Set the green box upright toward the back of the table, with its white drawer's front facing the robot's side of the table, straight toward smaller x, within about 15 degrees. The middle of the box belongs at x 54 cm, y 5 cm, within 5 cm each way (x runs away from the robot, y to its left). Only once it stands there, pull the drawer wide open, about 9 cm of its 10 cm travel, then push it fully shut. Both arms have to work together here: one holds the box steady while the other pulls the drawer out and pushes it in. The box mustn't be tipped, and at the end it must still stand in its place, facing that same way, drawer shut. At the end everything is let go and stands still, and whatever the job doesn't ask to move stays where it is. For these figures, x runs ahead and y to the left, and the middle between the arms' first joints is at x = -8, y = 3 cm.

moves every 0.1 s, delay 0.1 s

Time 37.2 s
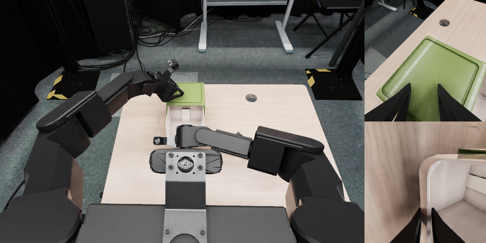C550 R498696397500587549502451587014e574641354 L493674441566563541552501414037e417624362

R499501535e484484513 L499509496
R500501525 L499509496
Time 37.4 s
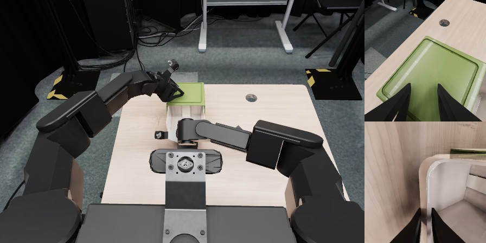C550 R499696404500588548502452588014e572637356 L493674441566563541552501414037e417624362

R499500521 L499509496
R499500521 L499509496
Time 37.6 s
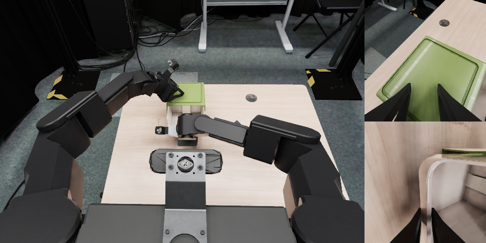C550 R499696407500587549502451587014e571635357 L493674441566563541552501414037e417624362

R499501522 L499509496
R499500516 L499508496
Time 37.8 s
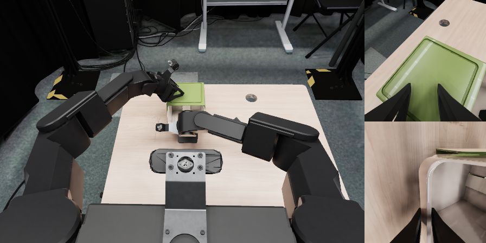C550 R499696410500587549502451587014e570634358 L493674441566563541552501414037e417624362

R499500514 L499508496
R499500513 L499508496
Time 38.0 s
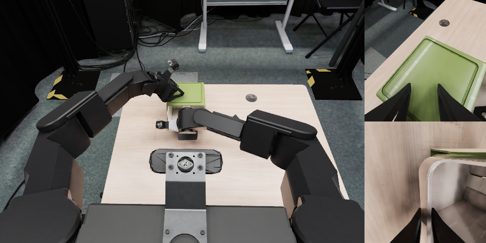C550 R499696413500587549502451587014e568633359 L493674441566563541552501414037e418624362

R499501513 L499509496
R499501512 L499509496
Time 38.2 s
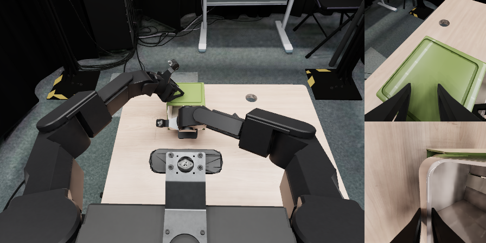C550 R499696414500587549502451587014e568633359 L493674441566563541552501414037e418624362

R499500509 L499508496
R499500509 L499508496
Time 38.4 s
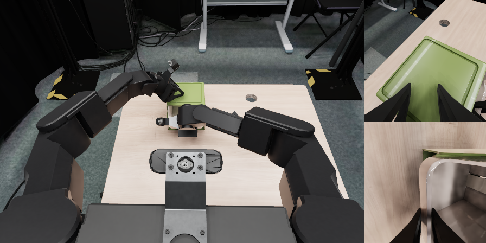C550 R499696416500587549502451587014e567632360 L493674441566563541552501414037e418624362

R499500510 L499509496
R499501509 L499509496
